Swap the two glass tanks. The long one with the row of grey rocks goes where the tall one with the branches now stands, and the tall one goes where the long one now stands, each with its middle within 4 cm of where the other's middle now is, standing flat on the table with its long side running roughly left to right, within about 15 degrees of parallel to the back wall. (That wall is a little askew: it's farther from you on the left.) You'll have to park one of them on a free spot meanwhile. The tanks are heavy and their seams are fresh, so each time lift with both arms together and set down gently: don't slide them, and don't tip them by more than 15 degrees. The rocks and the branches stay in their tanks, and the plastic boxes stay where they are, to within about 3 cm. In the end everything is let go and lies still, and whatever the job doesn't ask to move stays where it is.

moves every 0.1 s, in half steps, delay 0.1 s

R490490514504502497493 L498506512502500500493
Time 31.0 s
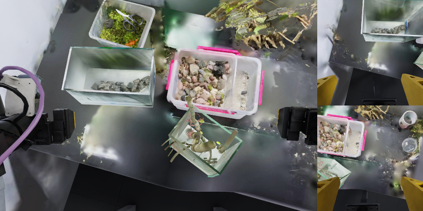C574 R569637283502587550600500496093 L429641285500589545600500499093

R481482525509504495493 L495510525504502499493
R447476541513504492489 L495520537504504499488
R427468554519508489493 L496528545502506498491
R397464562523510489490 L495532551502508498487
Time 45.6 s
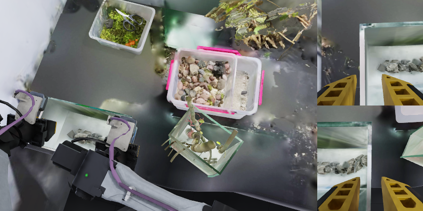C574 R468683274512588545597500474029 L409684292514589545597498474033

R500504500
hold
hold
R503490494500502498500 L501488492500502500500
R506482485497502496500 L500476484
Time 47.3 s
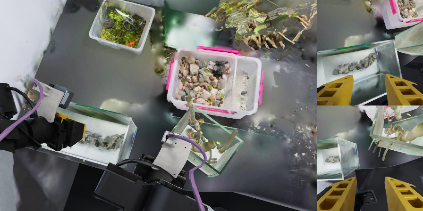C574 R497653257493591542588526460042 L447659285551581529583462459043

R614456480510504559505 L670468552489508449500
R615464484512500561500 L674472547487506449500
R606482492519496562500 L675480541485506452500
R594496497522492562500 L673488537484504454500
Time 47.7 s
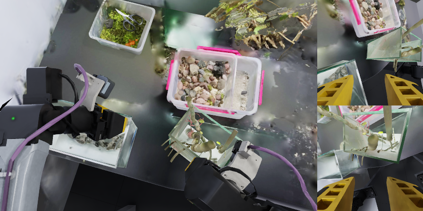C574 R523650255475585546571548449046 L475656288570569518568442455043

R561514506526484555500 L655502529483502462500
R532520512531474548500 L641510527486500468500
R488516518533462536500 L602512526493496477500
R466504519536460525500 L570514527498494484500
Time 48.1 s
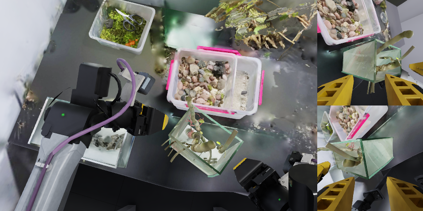C574 R540659255464578551552562441046 L496658287580559509557429459043

R454482516536460515500 L540508529503494490500
R466472517534472510500 L526502527503496494500
R478474513527482504500 L515498522503498495500
R487482508518490502500 L510498517504498499500
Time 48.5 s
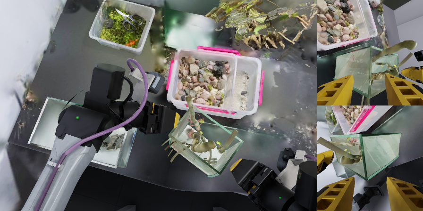C574 R536660255453573550554568451046 L499659289582557511556427461043

R489484508516492502500 L508498515
R491484507516492502500 L508500515
R491484507516492502500 L510500515
R491484507516492502500 L510500515
R489484508516492502500 L508500515
R489484508516492502500 L508500515
R491484507516492502500 L510500515
R491484507516494502500 L510498515
R491484507516494502500 L510498515
R491484507516494502500 L508498515
R491484509514494502500 L508500515
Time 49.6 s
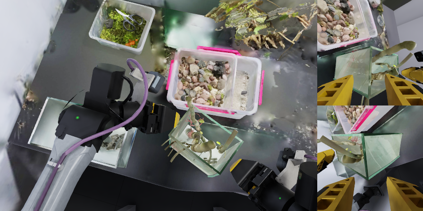C574 R536659255453573550555568452046 L499659289582557511556427461043

R491484509514494502500 L510500515
R491488507512494502500 L510500515
R493488507512494502500 L508500515
R493490507512494502500 L508498515
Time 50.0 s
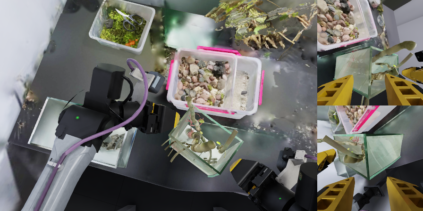C574 R535659255452572551555569453046 L499659289582557511556427461043

R493490507510494501500 L510500515
R493490507510496501500 L510500515
R495490507510496501500 L508500515
R495490507510496501500 L508498515
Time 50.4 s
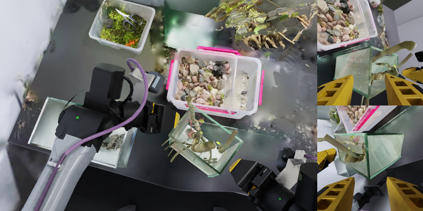C574 R535659255452572551555570454046 L499659289582557511556427461043

R497490506510496501500 L510500515
R497490506510496501500 L510500515
R495490507510496501500 L510500515
R495490507510496501500 L508498515
R495492507510498501500 L508500515
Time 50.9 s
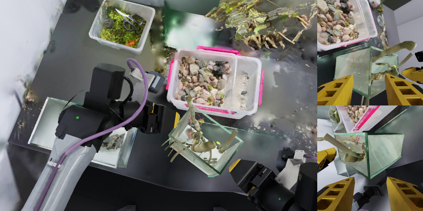C574 R535659255452572551555570454046 L499659289582557511556427461043

R497490506510498501500 L508498515
R494500513512500500500 L514508514
R491512519514502500500 L520516513508498499500
R483528524514502500500 L525530509508498499500
R482534529514506500500 L527542502508496501500
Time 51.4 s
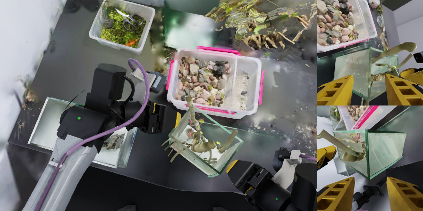C574 R533662255450571550556571456046 L501661288582556511555427461043

R483532535514508500500 L529538502508496501500
R483524541514510500500 L529528502512496500500
R490514542514510500500 L525514507514496498500
R491508540514510502500 L521506509514496498500
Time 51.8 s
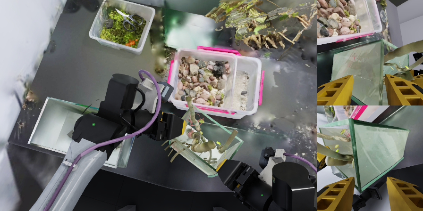C574 R529669257450571550556570457046 L504670285581558509556427462043

R496500533512510500500 L514496514514494496500
R500496526510508501500 L510488515514496496500
R500492516508504501500 L506488511510498497500
R501494510504502499500 L505488507506500499500
